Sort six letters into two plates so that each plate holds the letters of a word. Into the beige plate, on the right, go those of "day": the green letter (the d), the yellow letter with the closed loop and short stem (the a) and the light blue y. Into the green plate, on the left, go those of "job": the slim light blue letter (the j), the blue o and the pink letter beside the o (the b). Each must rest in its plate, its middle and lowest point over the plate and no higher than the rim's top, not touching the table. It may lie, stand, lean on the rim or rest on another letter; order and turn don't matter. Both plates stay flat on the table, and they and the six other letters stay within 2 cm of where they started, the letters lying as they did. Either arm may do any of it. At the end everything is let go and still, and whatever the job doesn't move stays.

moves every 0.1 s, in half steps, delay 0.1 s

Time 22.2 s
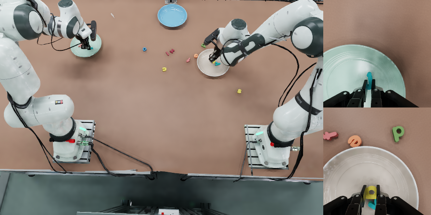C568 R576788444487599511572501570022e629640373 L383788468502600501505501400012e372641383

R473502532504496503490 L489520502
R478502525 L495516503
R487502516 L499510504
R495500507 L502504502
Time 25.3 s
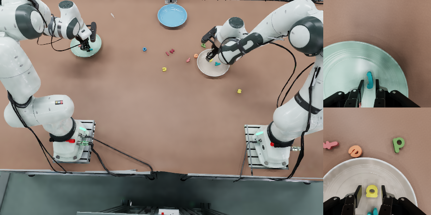C568 R572788448486598513570501571041e629641375 L381791469500600500503500400025e372642384

R495440517498498498500 L535424499498496500517
R491426531497496495500 L569406497498492500517
R482434562491492491500 L622418495498484498516
R472450589488488488500 L663436493498478498500
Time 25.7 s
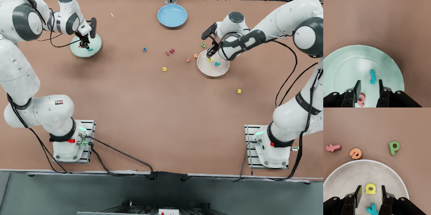C568 R573781450489599512570499571041e630639372 L385781470499600501503501400040e374638380

R461478605484484487500 L690466491499474496500
R451504616481482489500 L700490493497470495500
R446536611483482491500 L699502499497468495500
R446558609485484494500 L693508506495466495500
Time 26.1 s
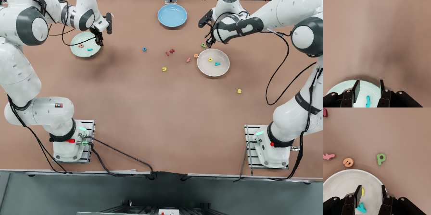C568 R571771462498600505566498575041e629642375 L410774468498600502513502401042e382636377

R458574587490488496500 L694514514495466495500
R467578568494490497500 L695520519495466495500
R477564543496492499500 L697528519495468495500
R481544527498492500500 L697534519495470495500
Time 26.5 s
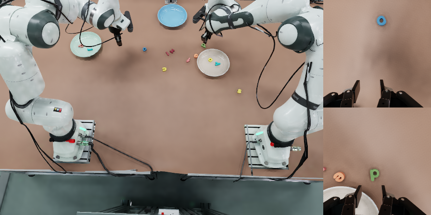C568 R567778473500600500563500577041e625652385 L438772467499600502526502404042e392639379

R487526518500492498500 L677542518494474497500
R490516515500494498500 L657548519496478497500
R490514513500494498500 L612556520496484499500
R490516511500494498500 L576562520498488500500
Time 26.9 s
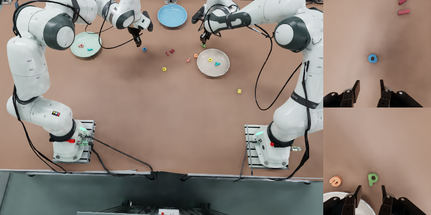C568 R566780474500600499563501578041e624656387 L463775466501600501535501406042e401646384

R491518509 L539552520498490502500
R493518507 L519538521498492502500
R495514505 L513522518500492502500
R499506504 L512514516500494502500
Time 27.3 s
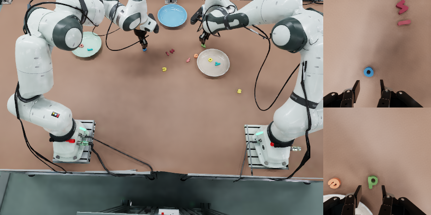C568 R565782475501600499561500579041e623657388 L469780467501600500537499407042e405652388

L512512512500494502500
R502494500 L513514508500494502500
R500494498 L513516506
R501496496 L512514504
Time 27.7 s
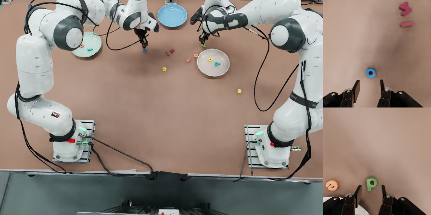C568 R565782476501600499561500579041e622658389 L469781468501600500539500408042e405653389

R501496496 L506510503
R501496496 L501504504
R501496496 L497498504
R501496496 L496494501
